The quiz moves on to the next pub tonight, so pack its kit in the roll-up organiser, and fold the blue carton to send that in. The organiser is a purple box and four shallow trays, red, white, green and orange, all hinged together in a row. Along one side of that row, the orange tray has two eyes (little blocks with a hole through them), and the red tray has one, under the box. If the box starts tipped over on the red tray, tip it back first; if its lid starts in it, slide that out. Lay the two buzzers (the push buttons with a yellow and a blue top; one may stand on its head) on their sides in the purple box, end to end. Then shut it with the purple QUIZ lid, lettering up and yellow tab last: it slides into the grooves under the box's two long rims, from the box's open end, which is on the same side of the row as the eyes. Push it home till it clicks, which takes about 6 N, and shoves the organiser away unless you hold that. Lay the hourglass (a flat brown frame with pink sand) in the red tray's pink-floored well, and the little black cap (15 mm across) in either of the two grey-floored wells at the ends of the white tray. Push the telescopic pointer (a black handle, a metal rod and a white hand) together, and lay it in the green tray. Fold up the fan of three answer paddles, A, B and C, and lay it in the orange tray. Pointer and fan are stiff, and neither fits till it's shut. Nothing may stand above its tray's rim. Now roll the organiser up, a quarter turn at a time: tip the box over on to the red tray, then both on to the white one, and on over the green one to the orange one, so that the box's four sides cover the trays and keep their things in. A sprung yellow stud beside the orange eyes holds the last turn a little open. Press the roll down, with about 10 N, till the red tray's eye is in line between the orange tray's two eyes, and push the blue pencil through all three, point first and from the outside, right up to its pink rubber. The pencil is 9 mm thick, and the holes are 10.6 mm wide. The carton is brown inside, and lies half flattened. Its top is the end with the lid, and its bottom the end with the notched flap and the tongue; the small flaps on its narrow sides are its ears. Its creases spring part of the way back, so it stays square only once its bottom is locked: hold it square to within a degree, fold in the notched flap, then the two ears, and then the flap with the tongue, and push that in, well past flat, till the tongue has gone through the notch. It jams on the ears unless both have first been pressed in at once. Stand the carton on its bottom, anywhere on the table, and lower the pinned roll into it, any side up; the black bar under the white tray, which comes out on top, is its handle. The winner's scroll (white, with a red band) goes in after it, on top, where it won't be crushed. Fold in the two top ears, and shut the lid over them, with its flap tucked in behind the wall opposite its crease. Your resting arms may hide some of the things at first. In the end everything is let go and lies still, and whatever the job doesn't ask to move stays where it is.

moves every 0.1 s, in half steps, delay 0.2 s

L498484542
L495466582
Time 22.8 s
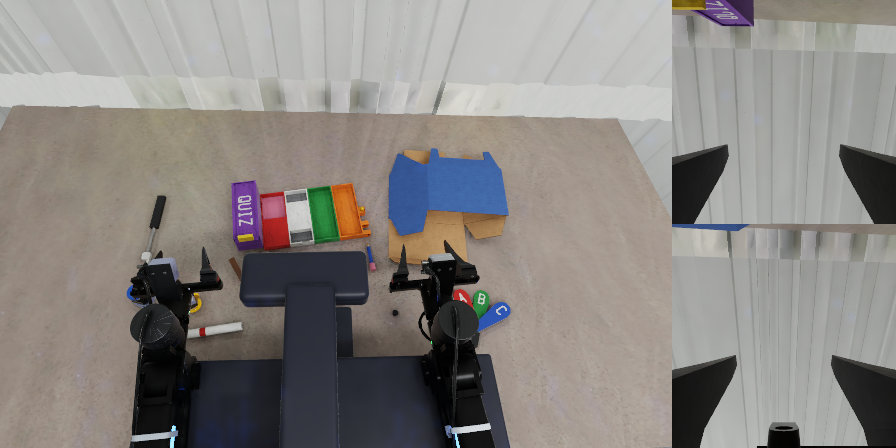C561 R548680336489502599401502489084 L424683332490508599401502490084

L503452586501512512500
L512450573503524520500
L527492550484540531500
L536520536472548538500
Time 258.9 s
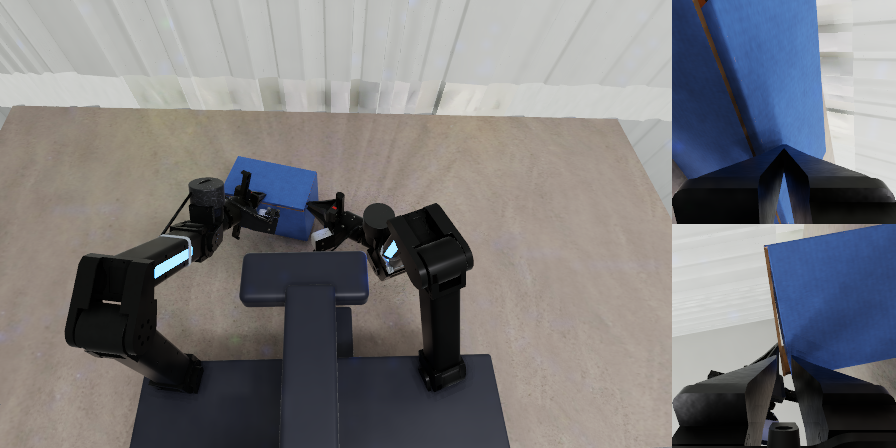C561 R488700369414511550500598478014 L460697377544552573528415544000

R538454508514510505500 L496524496494498504500
R533456510514510505500 L496524496492498504500
R529458512516510505500 L494524494492498504500
R527460514516512505500 L494524494492498506500
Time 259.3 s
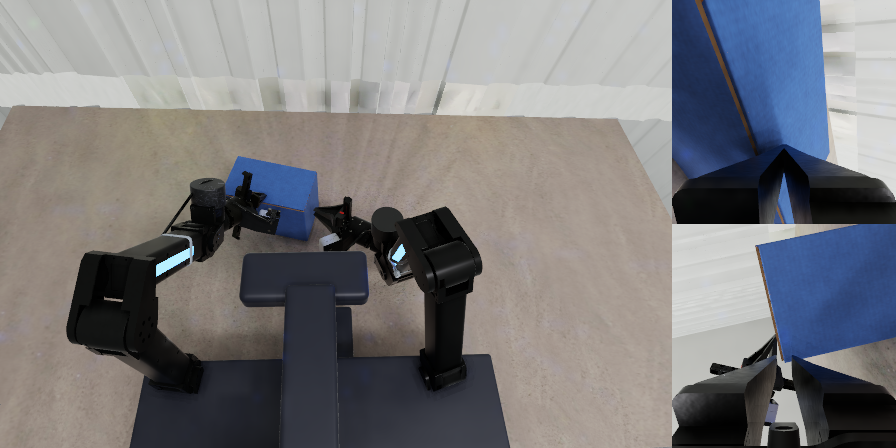C561 R492699366414511549500597478014 L460698377544552573529414543000

R525460516516512505500 L494526492492496506500
R525456516516510503500 L494526492490496503500
R527458516516510503500 L494528492490498503500
R523462517514510503500 L494528492490498503500
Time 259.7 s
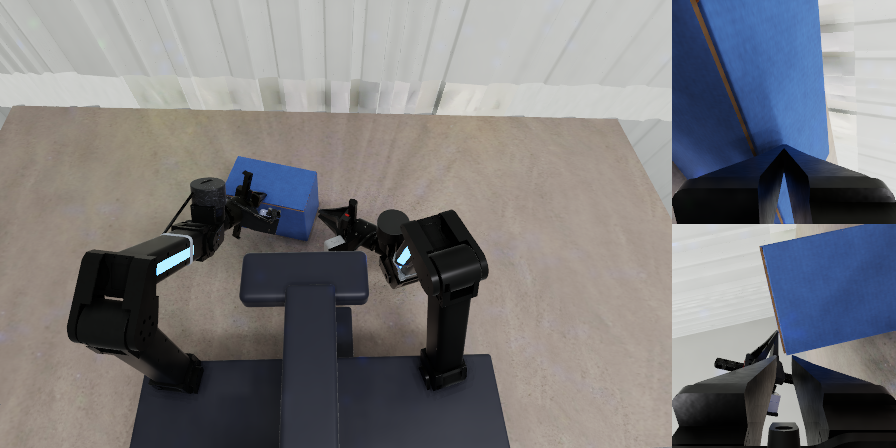C561 R494698365414511550500598478014 L460697377544552573529414543000

R517466519514510505500 L494528492490496503500
R513466521514510505500 L493528490490496503500
R513466523514512505500 L493528490490496503500
R515468523514512505500 L495526490490498503500
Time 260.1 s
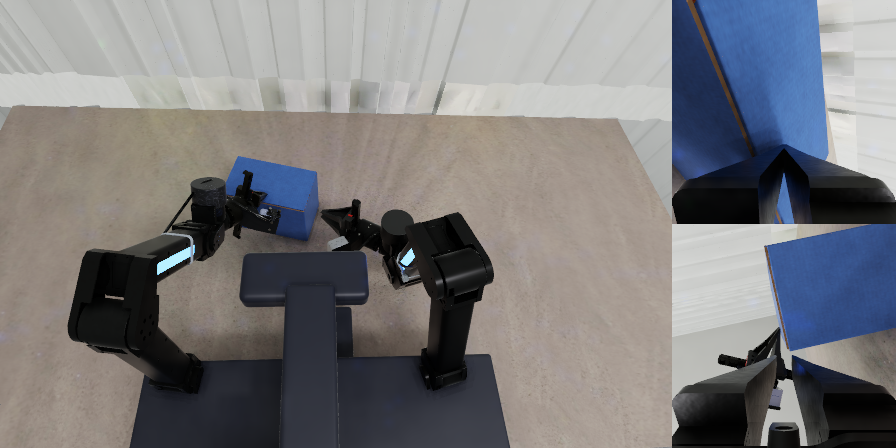C561 R495697364414511550500598478014 L460697377544551573529414542000

R515468523514512505500 L495526490490498503500
R511474519510508503500 L495526490490498503500
R505482512506506502500 L495526490490498503500
R504490506 L495526490490498503500
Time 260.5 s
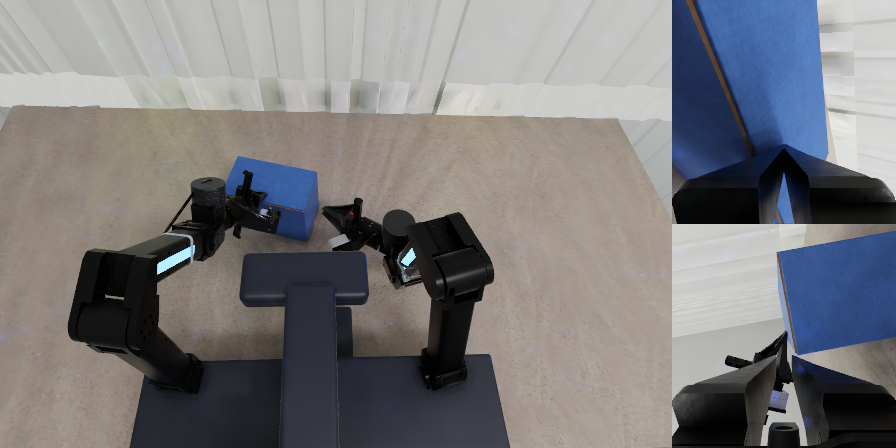C561 R496694366415507553498598483014 L460697378544551574529414542000

R502498502 L495526490490498503500
L495526490490498503500
L495526490490498503500
L495526490490498503500
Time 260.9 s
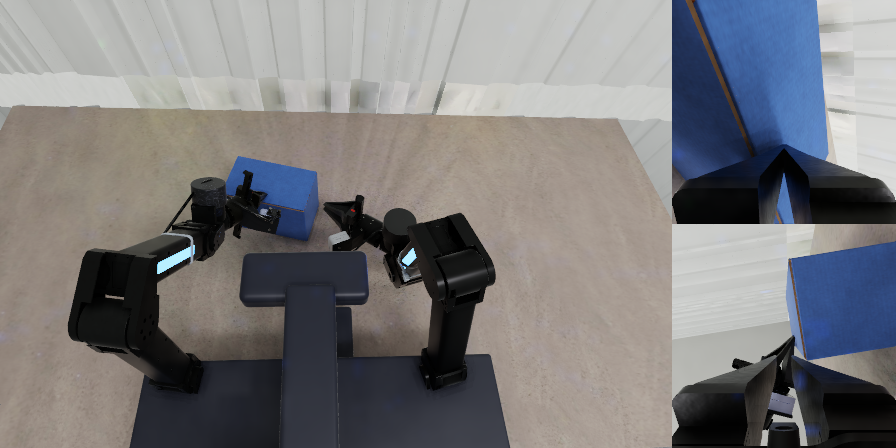C561 R497693367416506554497599484014 L460697378544551574529414542000

L495526490490498503500
R530496500500500500516 L493496486490498503514
R558492497500500500516 L491468483490498503505
R570490496500498498510 L491446485492500504500
R567490490500496498517 L474448492496498502507
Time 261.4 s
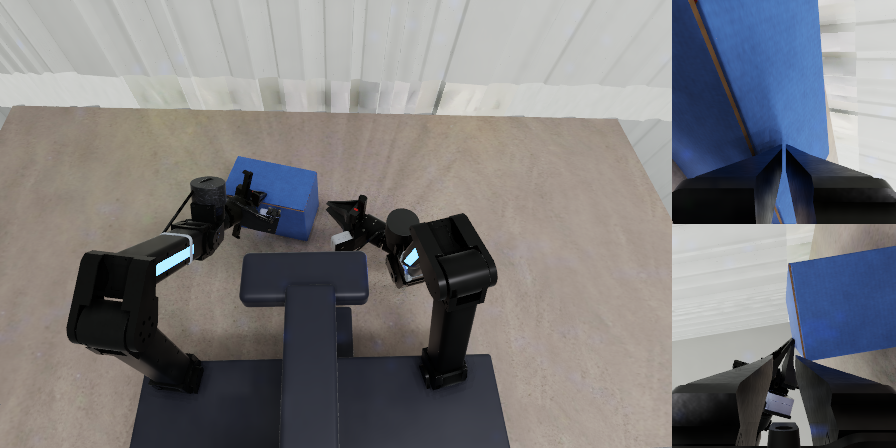C561 R501692367417506555496599484024 L460697376543554572530416545005

R569492488500496498516 L456454495498496502512
R565492490500496498509 L450468493496496502508
R565492490500496498516 L446470493498496502517
R567492490500494500516 L444470491498496502516
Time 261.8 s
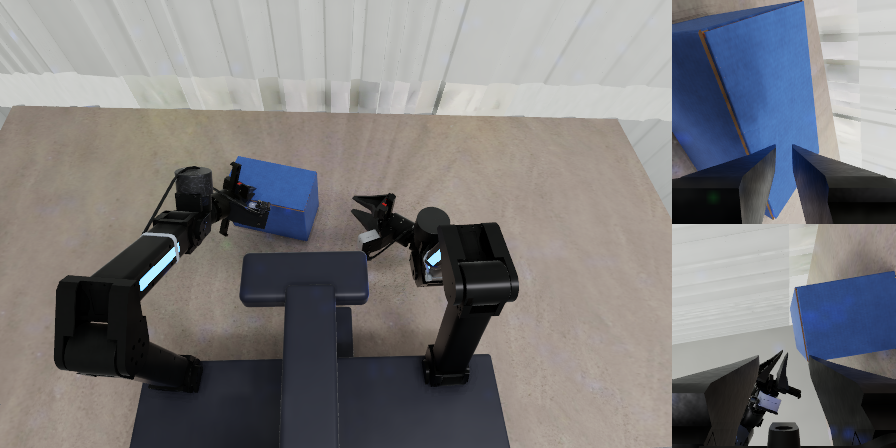C561 R516690366417506556496599484044 L452689374539559570529419551013

R565492490500496500510 L444472491500496502509
R535494492 L442472493500496502517
R508498494 L442472493498496502516
R498500496 L446472493498498502509
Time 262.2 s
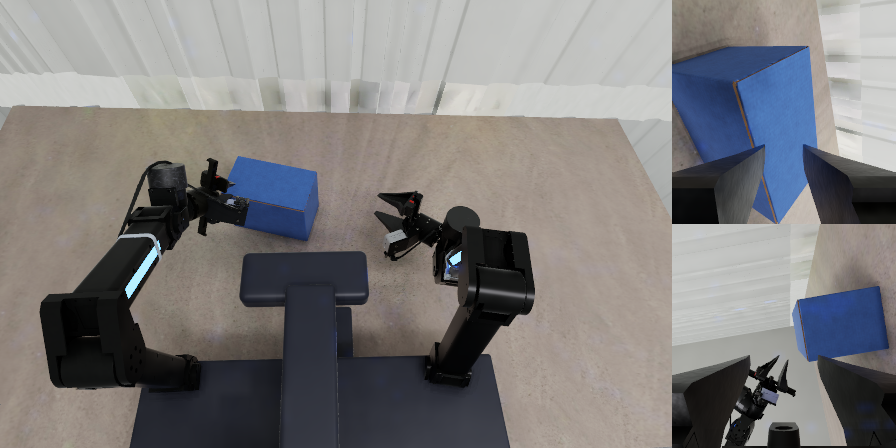C561 R527689366417506556496599484060 L442686372536561570528421555032

L472480496
L478484497502500500516
L478482497502500500516
L474478498502500502509
